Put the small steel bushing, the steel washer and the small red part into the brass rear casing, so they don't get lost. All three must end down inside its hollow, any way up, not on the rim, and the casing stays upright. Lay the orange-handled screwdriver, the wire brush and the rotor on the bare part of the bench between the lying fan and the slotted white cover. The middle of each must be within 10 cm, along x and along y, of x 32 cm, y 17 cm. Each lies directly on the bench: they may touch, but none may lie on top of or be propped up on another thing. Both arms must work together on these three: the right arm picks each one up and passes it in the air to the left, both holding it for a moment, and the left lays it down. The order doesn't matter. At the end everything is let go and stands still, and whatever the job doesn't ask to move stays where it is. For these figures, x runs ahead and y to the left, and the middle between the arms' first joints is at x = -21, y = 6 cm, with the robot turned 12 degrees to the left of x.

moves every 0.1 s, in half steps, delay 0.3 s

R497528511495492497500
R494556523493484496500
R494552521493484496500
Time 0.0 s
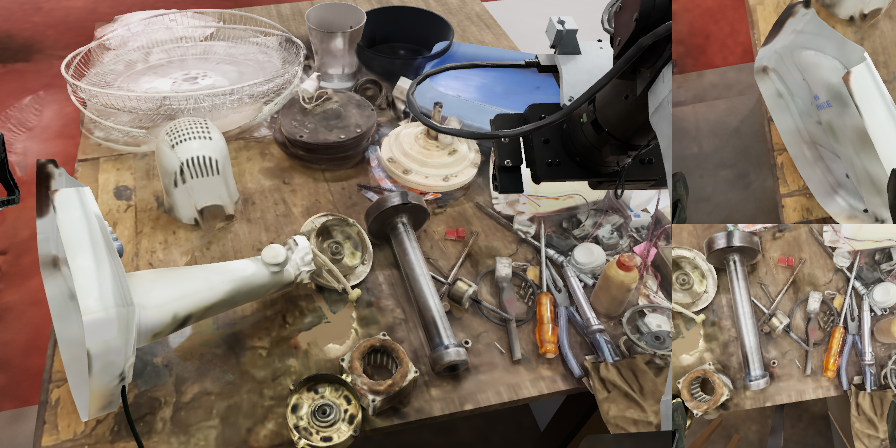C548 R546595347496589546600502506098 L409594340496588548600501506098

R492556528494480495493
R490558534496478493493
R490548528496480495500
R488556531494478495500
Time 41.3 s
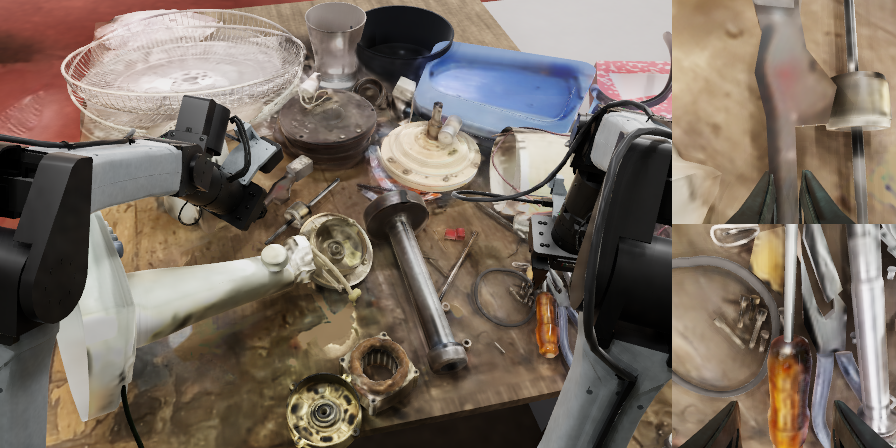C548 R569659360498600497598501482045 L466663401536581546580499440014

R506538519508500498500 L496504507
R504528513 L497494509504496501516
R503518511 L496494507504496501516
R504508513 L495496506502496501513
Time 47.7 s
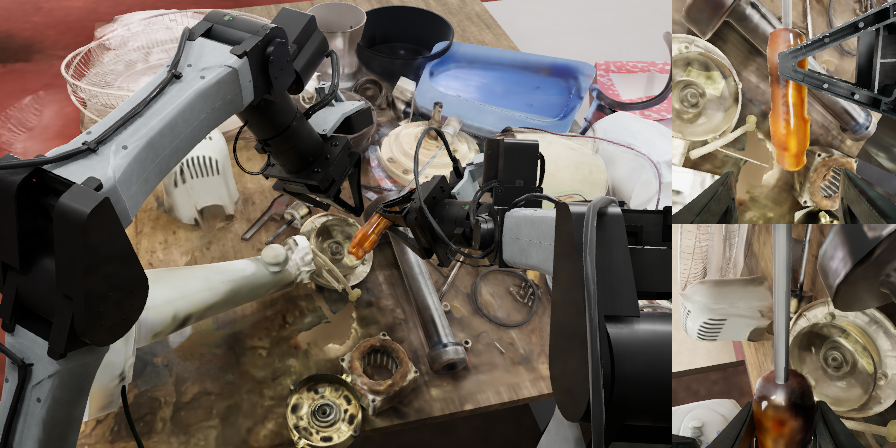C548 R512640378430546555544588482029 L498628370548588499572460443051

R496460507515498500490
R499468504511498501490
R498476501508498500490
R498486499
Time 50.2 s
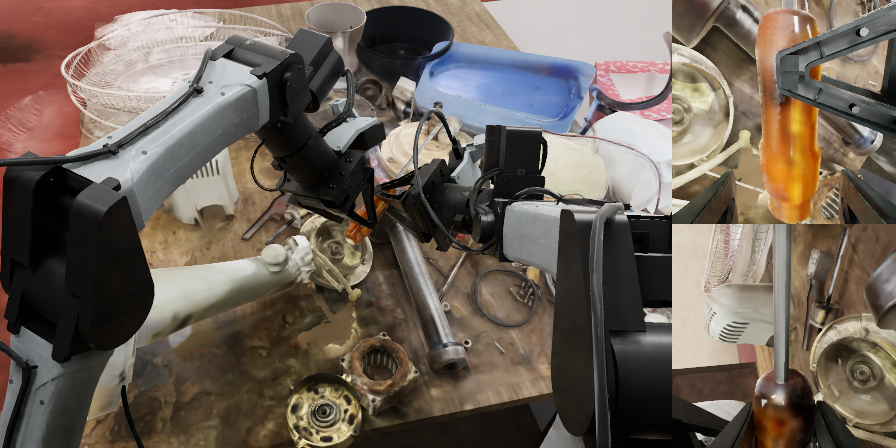C548 R511633380430541558544589490029 L503634370549587500571460442051

L503522497
L501522498
L501520498
L499516498
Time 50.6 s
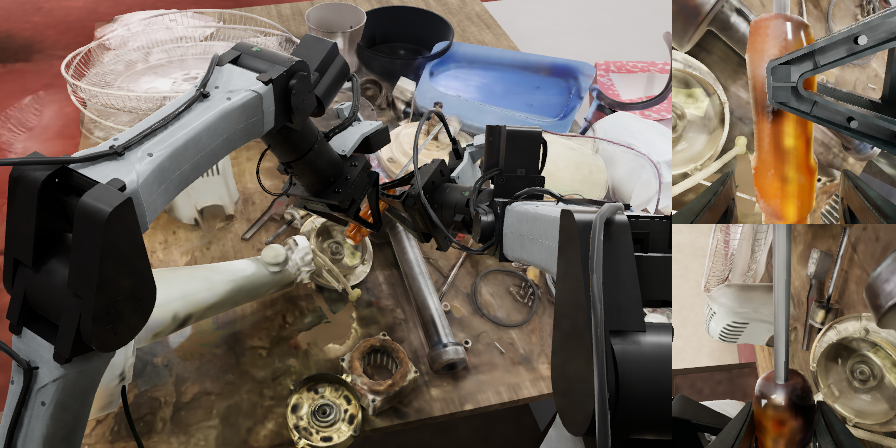C548 R511633380430541558544589490029 L505636370550587500571460442051

L499512498499496502460
L497512497499496502460
L497514497499496504468
L497510497499496504472
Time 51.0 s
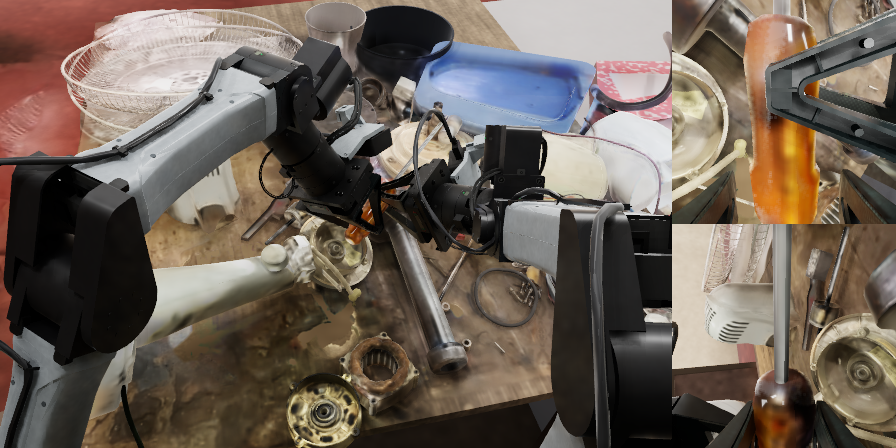C548 R511633380430541558544589490029 L505637370550587500571460442042

R499494504 L498504499501498504472
R499490504 L496502501501498504472
R499490504
R499492504
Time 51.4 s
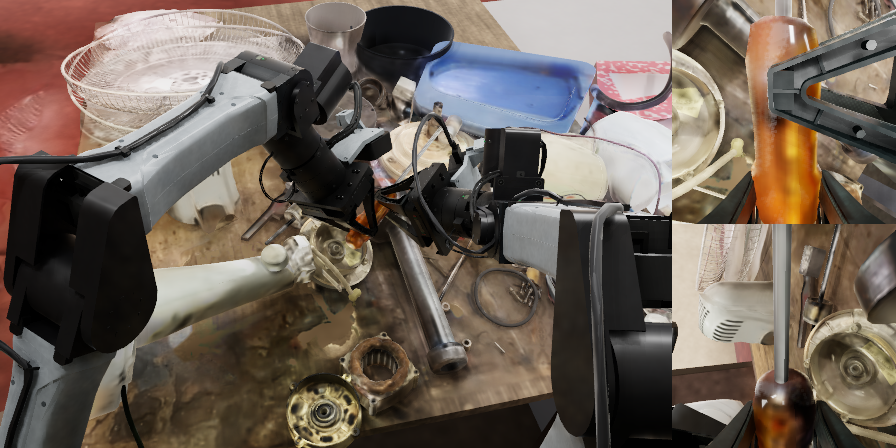C548 R511635380430543557545589488029 L505638370550586499571458443030

R499492504
R499492504
R499492504 L496502501
R499492504 L496502501
R499494502 L496504499
R499494502 L496504499
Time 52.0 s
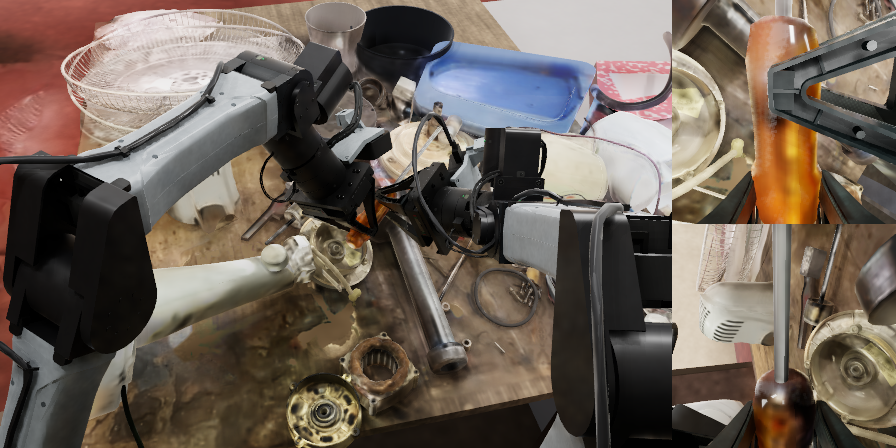C548 R511635380430543557545589489029 L505638370550587500571458443030

R499494502 L496504499
R499496502 L498504499
R499496502 L498504499
R499496502 L498504499
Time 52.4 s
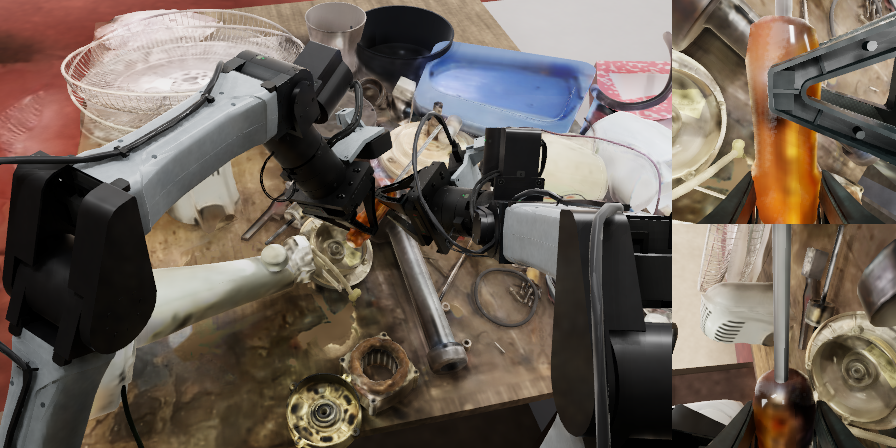C548 R511634380430542558545589489029 L505638370550587500571459443030

R501496502 L498504499
R501496502 L498504499
R499496502 L498504499
R499496502 L498504499
R501496502 L498504499
R501496502
R501496502501500502520
R499496502501500502520
R501496502501500502517
R504510499 L505496496496500493490
R503510497 L505494496496500493490
R503510497 L505496496496502493490
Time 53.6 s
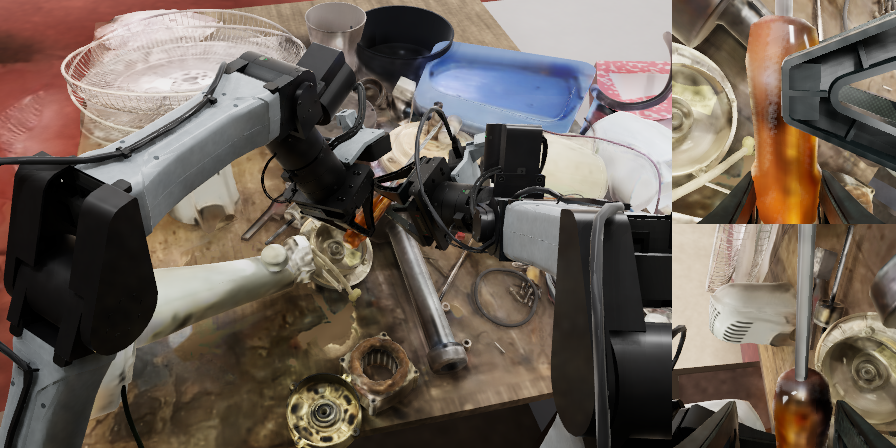C548 R511633380429540558542590489048 L504639370546589502574463443030

R503510497 L505496496496502493490
R503510497 L505496496496502493490
R526498482 L508496493496502493490
R548488465 L508496493496502493490
R557490460493506496500 L483480493497502497490
R559502459484512494500 L457460496501500502490
R535528464474512495500 L457452504
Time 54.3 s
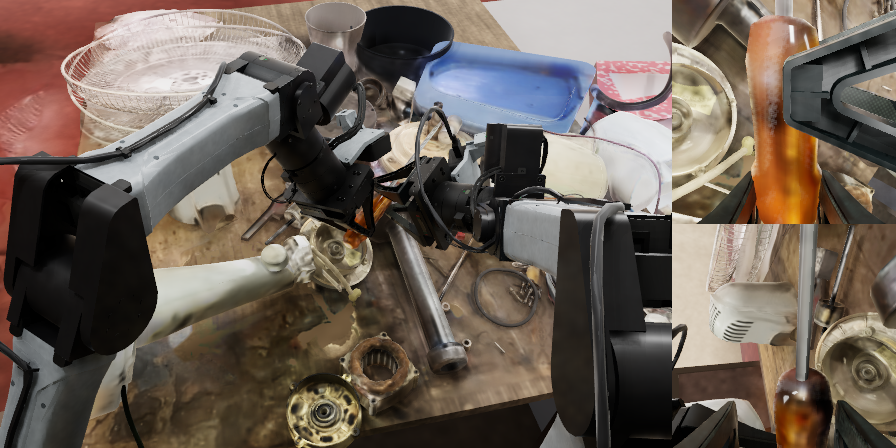C548 R512632380429540558543590491048 L504639370547588501573462443030

R531550472461518497500 L440436510509500503490
R535556479457524494500 L433420512514500504490
R538548487458528494500 L439412512515502502490
R545548491456534492500 L428408518520502502490
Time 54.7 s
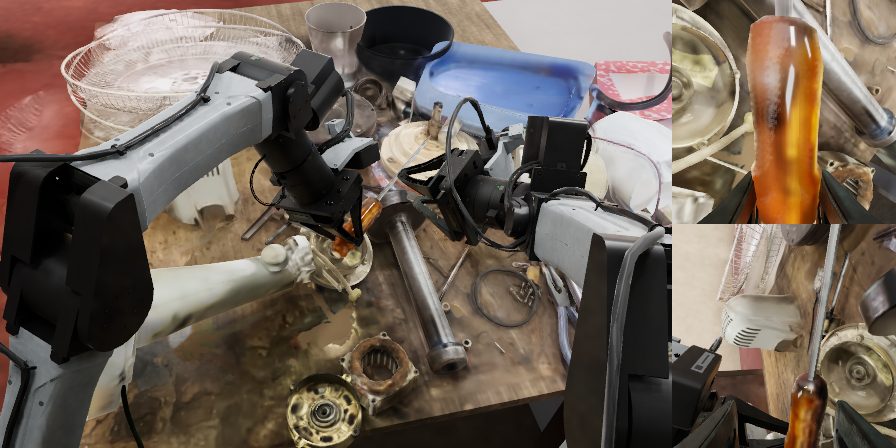C548 R520627378431539561544590492048 L499640367544590495575460447030

R548554492452538492500 L418410518522502504490
R545552489456534492500 L429420513520502504490
R546560492452538494500 L424432517521502506490
R548570494448542493500 L420444520521504508490
